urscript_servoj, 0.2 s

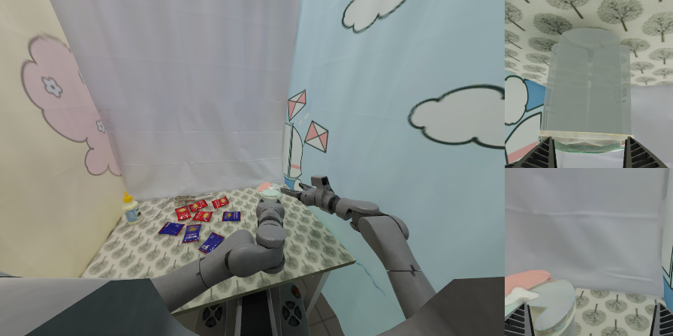R joints -93 -16 10 -126 10 -44 28, 369 -194 173, 87 39 -30, 41 -91 0, 108. L joints 68 22 63 -126 131 -26 -73, 281 -72 153, 93 -14 -35, 13 99 -5, 62. Base. Camera -238 28 588, 89 -2 -45, -1 -100 2
servoj([-1.6310, -0.2715, 0.1747, -2.2025, 0.1771, -0.7660, 0.4902]) # right
rq_move(26) # right
servoj([1.1813, 0.3882, 1.0914, -2.1966, 2.2852, -0.4547, -1.2814]) # left
rq_move(124) # left
set_base([0.000, 0.000, 0.0000])

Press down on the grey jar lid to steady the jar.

servoj([-1.5587, -0.2603, 0.1431, -2.1301, 0.1586, -0.7629, 0.4592]) # right
rq_move(5) # right
servoj([1.1917, 0.3130, 1.1016, -2.0979, 2.3798, -0.4646, -1.2696]) # left
rq_move(122) # left
set_base([0.000, 0.000, 0.0006])
